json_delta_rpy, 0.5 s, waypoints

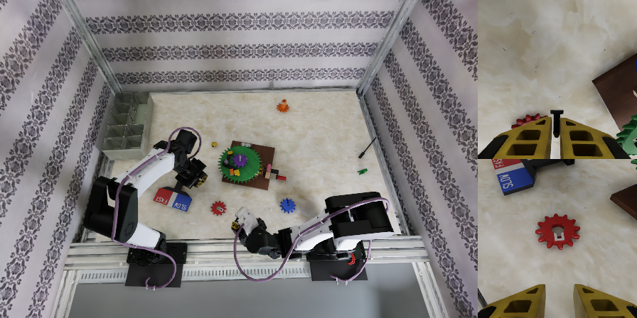R 93 29 50, 61 64 -47, 72 -69 0, 19. L 241 156 78, 5 -34 -94, 69 -67 27, 4. Camera -177 22 957, 50 0 -87, -2 -100 -1

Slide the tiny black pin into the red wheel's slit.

{"right": {"position": {"x": 0.0, "y": 0.0, "z": -0.1}, "grip": 0.19}, "left": {"position": {"x": -73.9, "y": -36.2, "z": -11.9}, "rotation": {"roll": -3.4, "pitch": 15.6, "yaw": 1.5}, "grip": 0.00}}
